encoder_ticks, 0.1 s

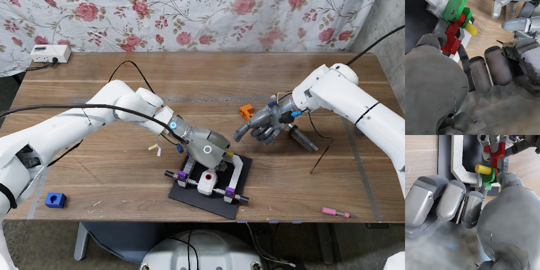R joints -4 -52 -58 -95 36 -61 45, 501 -108 129, -51 75 -43, -35 27 90, 24, tips -50 -137 238, -48 -168 237, -18 -133 140, 0 -134 138, 15 -145 126. L joints -5 38 75 -91 107 -51 44, 447 -40 99, 43 -29 -85, -34 -93 14, 22, tips -60 148 218, -60 178 218, -27 150 121, -12 153 121, 8 162 108. Camera 32 1 866, 55 -1 -84, -1 -100 0
2004,1451,1392,970,2452,1349,2563,24,-50,-137,238,-48,-168,237,-18,-133,140,0,-134,138,15,-145,126,1989,2476,2903,1014,3260,1468,2551,22,-60,148,218,-60,178,218,-27,150,121,-12,153,121,8,162,108

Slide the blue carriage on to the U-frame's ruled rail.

2004,1452,1392,970,2452,1349,2563,27,-50,-137,238,-48,-168,237,-18,-133,139,0,-134,138,15,-145,126,1987,2485,2897,999,3248,1459,2542,24,-60,149,217,-60,177,217,-27,150,121,-12,153,121,8,162,108
